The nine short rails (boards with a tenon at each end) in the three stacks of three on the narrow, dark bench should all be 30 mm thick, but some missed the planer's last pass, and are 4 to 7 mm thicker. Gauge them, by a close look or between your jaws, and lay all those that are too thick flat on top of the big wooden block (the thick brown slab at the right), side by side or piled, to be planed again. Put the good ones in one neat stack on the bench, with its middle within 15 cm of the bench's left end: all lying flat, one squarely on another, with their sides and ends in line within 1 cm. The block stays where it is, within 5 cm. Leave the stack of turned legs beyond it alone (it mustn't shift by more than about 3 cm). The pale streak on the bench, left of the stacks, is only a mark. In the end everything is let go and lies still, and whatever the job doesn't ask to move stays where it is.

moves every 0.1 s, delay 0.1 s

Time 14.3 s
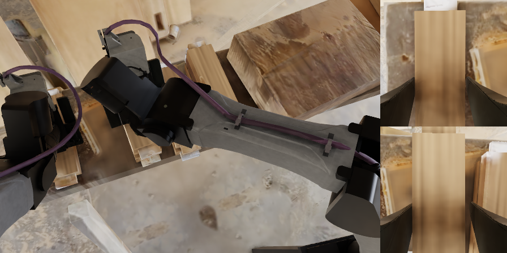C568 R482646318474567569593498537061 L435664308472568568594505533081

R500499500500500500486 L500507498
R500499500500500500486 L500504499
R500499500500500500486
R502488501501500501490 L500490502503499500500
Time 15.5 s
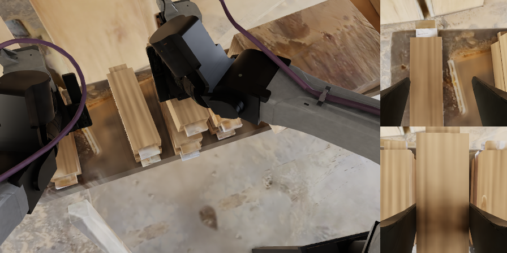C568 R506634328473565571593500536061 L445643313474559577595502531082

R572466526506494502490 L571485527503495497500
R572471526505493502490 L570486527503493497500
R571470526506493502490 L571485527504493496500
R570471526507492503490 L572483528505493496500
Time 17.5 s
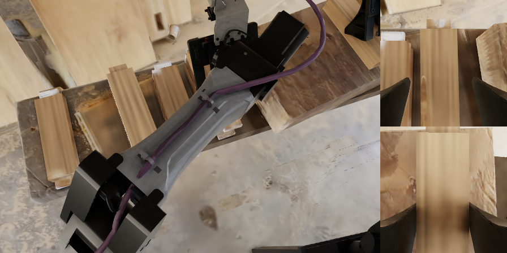C568 R610635368473567569591495541061 L521638338474561575594499534082

R495472507508496501490 L500497501
R496474506508497501490 L500498501
R497479504506498501490
R498486500504499501490
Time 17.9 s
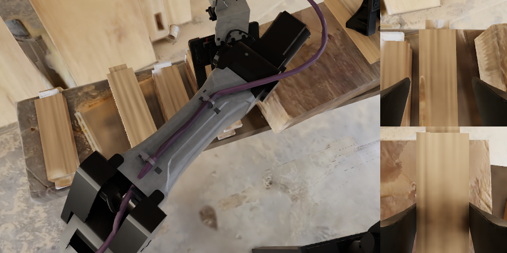C568 R609631370470563571590494543061 L521637338474560575594498534082

R499488499
R500489499
R500490499
R500494500
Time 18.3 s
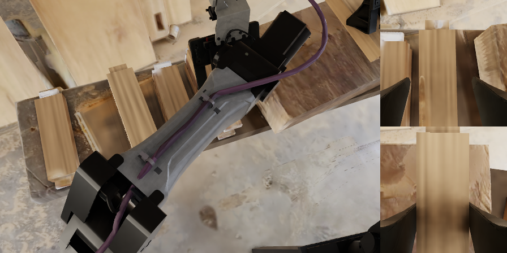C568 R608629370469561572590494544061 L522637338474560575594498534082

hold
R501502500
R501502500
R500502500
R500502500
R501502500
R501502500
R500502500
R500502500
R500502500
R500502500
R501502500
R501519501495500500490 L500513500497500502500
R501535503491500501490 L500527501495500504500
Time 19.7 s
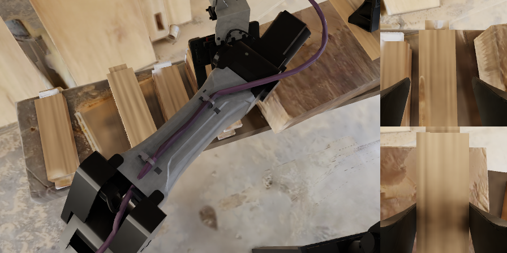C568 R608628370469560573590493544061 L522637338474560576594498534082

R501545503489500501490 L499536500494500505500
R501553503488500501490 L497543497492500506500
R500546501489500501490 L497535496493500505500
R501537499491500501490 L497528496494500505500
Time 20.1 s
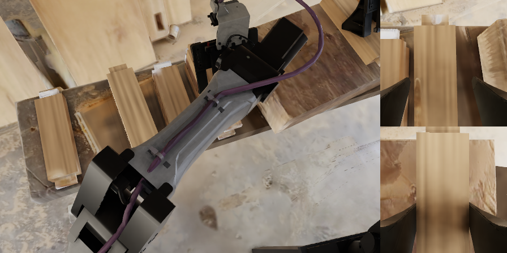C568 R608637371468565569590498544061 L522644339472562574594502534082

R501527499493500500490 L497522496496500504500
R501522498494500500490 L497516497496500503500
R500520499495500500490 L497512497497500502500
R501519499495500500490 L497512497497500502500
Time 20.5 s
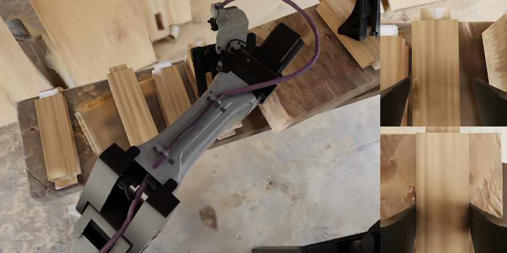C568 R608639371468566568590499544061 L522647339471562573594503534082

R501519498495500500490 L497512497497500502500
R501519498495500500490 L497512497497500502500
R501517499496500500523 L497512497497500502464
R500511499497500500523 L497511497497500502464
R500511499497500500517 L498509497498500502479
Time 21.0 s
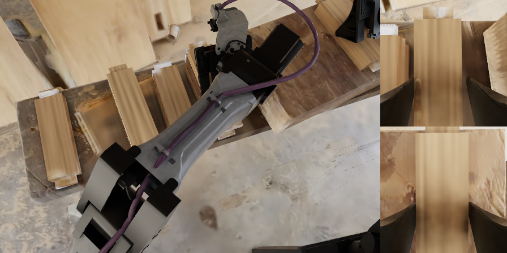C568 R608641371468568566590500544082 L522647339471563572594504534060

R501508498 L498508497498500501486
R501504498 L498508497498500501486
L498508497498500501486
R500494499501500499500 L497498497499500500490
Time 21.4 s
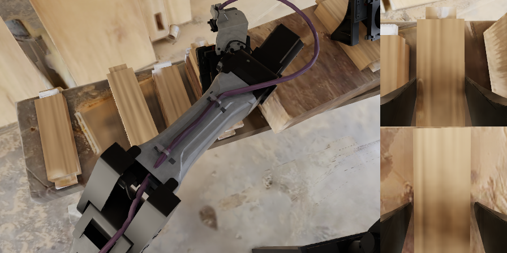C568 R608643371468569565590501544083 L522647339471563572594504534060

R500487499503500499500 L496487497501500499490
R500472498507500498500 L482468492504500498490
R501456497510500498500 L470449487507500496490
R501450497512500498500 L451441480509500496490
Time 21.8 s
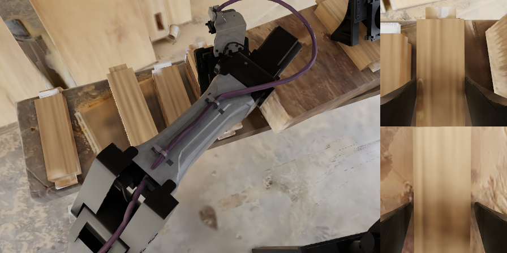C568 R608642371468569565590500544083 L520647336471563572594504534061

R500449497512500498500 L436432482513500495490
R499462497509500499500 L424433482514500496490
R499475497506500499500 L420439480514500498490
R500481498505500499500 L421455477512501500490
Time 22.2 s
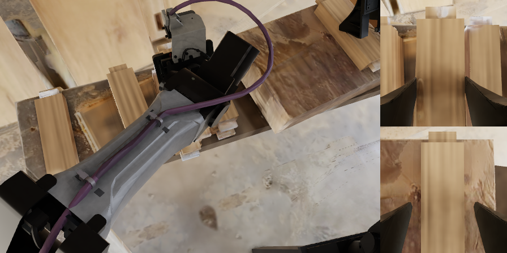C568 R608634371469564570590496544083 L499639329471559575593499536060

R500482498504500499500 L423468475510502502490
R500482498504500499500 L425476475509503502490
R500481498505500499500 L426478476509504503490
R500482498504500499500 L427479477509504503490
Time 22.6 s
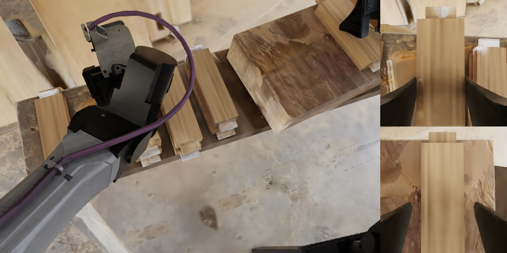C568 R608632371469563571590495544083 L468637320469554578592498538060

R500487498503500499500 L429480478508505503490
R500496499 L433485479507506503490
R501503500 L438489481507507503490
R501504500 L458492488505508502490
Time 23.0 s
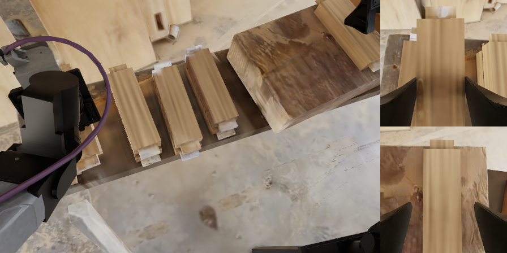C568 R608628370469561573590493543083 L444640312466552578591499541060

R500504500 L476494495503508502490
R500504500 L494486504505508501490
R500504500 L501479507507507501490
R500504500 L502477508508505501490
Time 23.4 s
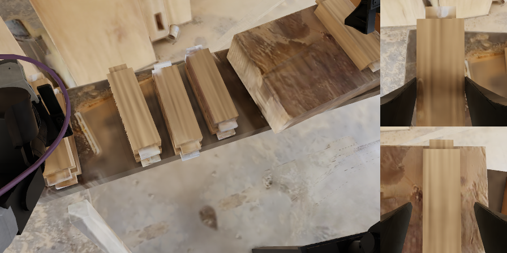C568 R608628370470561573590493543083 L435645308468555577593501537060

R500503500 L500477508508503501490
R500503500 L499476507508502501490
R500504500 L499476507508502501490
R500503500 L499478506507501500490
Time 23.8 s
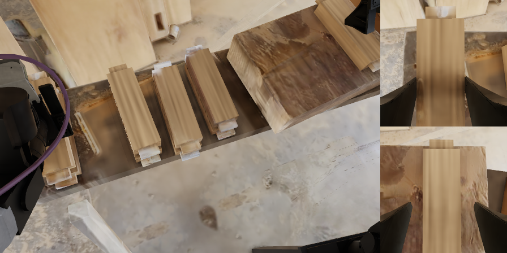C568 R608628370470561573590493543083 L435644309470553579594501535060

R500503500 L499481505506501500490
R500503500 L500487504504500500490
R500503500 L500491504
R500503500 L500493504
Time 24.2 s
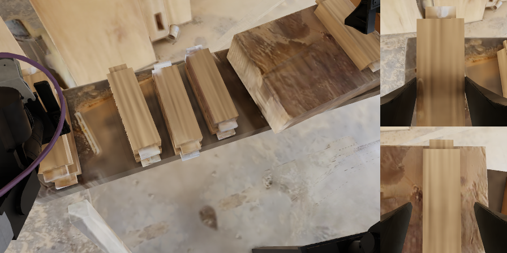C568 R608628370470561573590493543083 L435641309471550581594500534060

R500503500 L500494504
R500503500 L501494503
R500503500 L501495503
R500503500 L501496502
R500503500 L500498501
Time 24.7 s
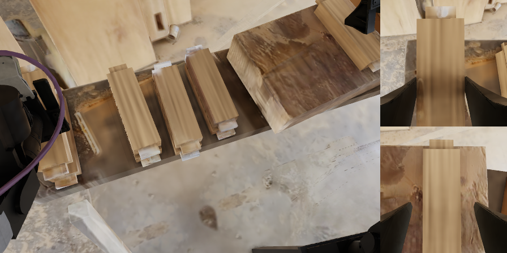C568 R608628370470561573590493543083 L435639310470549582594499534060

R499503500
R499503500
R500503500
R500503500
R500502500
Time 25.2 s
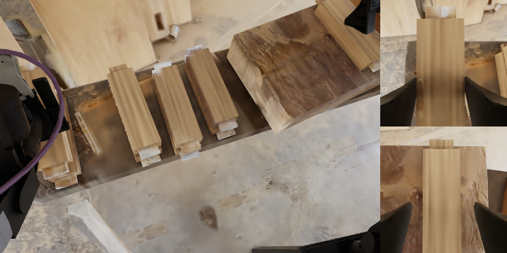C568 R608628370470561573590493543083 L435639310470549582594499534060

hold
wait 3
L500518500495500500490
L500536500489500500490
L500548498485500499490
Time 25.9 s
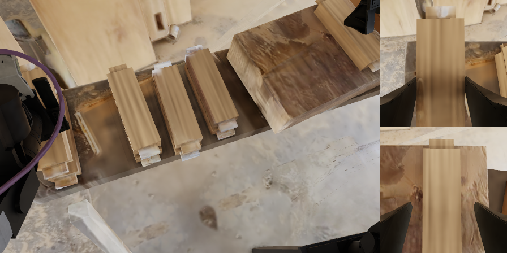C568 R609629370470562573590493543083 L435640310470550582594500534060

L500552495484500499490
L500539495488500499490
L501530495490500499490
L501521495493500500490
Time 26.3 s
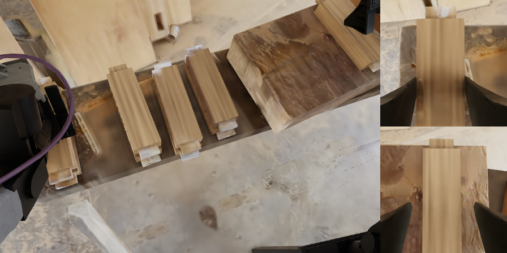C568 R609629370470562573590493543083 L435652310471560574594504534060

L501516496495500500490
L500513496496500500490
L499513496496500500490
L499513496496500500523
